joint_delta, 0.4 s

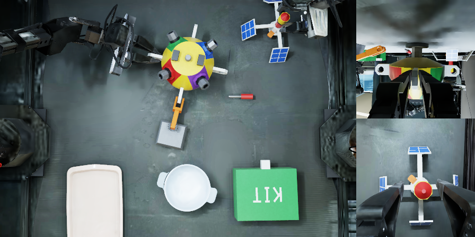R joints -75 5 28 42 56 -103, 315 -253 91, -3 56 -83, 100 8 2, 46. L joints 54 25 33 -97 61 144, 225 71 64, -24 -92 -32, 97 -25 -1, 8. Camera -2 2 907, 8 1 -100, 0 -100 -1

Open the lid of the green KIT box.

R477461477473563524501 L500501500500500500522
